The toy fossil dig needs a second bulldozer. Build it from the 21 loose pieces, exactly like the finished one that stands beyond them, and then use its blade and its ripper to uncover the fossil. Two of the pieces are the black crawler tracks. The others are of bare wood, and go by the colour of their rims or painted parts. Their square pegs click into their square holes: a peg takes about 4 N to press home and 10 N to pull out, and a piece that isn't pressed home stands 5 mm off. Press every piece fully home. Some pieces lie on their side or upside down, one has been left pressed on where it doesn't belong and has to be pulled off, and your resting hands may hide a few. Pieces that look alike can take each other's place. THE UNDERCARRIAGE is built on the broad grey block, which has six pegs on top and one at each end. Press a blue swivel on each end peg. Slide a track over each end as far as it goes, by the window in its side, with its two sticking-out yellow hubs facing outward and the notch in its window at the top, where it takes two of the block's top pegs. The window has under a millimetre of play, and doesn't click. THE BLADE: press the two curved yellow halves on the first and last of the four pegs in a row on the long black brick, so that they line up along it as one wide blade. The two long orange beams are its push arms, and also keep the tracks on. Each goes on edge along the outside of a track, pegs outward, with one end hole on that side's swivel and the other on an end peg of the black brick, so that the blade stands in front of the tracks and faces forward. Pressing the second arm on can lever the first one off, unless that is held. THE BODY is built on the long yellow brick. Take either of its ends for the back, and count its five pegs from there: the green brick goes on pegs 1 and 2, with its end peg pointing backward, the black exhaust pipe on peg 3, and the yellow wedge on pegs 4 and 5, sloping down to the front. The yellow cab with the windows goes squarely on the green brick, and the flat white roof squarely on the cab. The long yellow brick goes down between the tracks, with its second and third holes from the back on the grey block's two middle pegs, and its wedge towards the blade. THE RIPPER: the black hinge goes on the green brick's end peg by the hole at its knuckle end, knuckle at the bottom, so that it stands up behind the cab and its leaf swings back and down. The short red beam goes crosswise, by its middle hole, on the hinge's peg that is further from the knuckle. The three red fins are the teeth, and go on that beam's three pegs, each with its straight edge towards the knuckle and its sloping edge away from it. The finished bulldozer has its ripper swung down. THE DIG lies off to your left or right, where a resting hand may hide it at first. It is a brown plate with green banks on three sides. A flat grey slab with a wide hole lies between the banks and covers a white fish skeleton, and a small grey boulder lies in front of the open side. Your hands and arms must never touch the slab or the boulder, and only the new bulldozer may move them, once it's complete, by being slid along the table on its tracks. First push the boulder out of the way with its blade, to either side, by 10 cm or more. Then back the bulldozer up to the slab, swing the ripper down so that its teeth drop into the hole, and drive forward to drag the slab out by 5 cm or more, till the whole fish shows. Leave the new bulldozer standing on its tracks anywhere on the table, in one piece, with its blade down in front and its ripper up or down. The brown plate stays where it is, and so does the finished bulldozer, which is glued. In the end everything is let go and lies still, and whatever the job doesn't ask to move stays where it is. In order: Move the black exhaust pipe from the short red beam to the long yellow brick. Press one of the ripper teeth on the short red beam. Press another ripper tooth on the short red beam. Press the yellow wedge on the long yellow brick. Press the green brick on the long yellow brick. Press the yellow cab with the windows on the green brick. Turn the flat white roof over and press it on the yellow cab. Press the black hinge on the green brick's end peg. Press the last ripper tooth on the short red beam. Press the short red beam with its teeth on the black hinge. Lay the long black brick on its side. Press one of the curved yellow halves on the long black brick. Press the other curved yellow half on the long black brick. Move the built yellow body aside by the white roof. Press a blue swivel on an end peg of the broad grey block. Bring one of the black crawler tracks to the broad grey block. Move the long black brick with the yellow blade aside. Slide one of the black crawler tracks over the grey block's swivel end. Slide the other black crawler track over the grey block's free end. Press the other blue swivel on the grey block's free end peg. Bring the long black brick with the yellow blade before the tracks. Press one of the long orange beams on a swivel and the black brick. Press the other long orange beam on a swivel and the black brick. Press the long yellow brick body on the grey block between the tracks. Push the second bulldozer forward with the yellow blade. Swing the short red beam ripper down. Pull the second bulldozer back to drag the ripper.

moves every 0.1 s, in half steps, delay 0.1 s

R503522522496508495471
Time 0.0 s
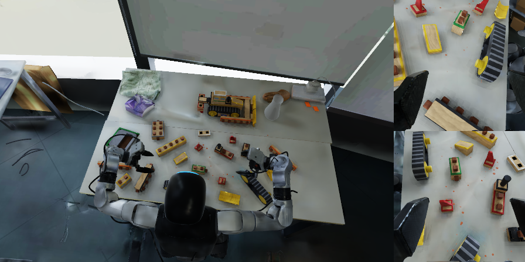C560 R543733350422556529531494595082e574721294 L453747355585553499515474405082e414726309

R505544542491514490471
R506548544489516491483
R504558545489514491500e496494527
R503562549491512492500e493498532
R500564552491510492500
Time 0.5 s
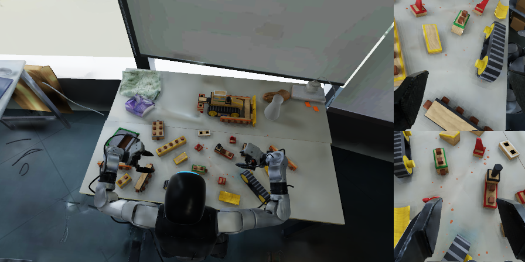C560 R544741359429562533539496592054e573722299 L453747355585553499515474405082e414726309

R496568552492510494500
R498572551491512492500
R497566549493510492500
R500544534496506493500
R495536525496506493500
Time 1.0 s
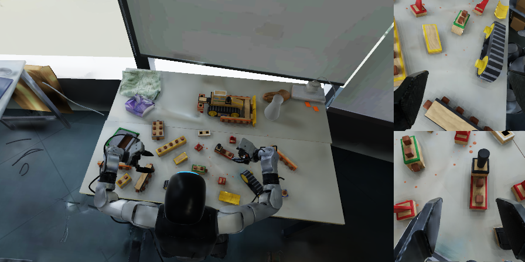C560 R543755370433566534546500589054e569725308 L453747355585553499515474405082e414726309

R490530522496504495500e491498518
R484528522496504495500e490498520
R488524516
R488518514499502498500
R488512514
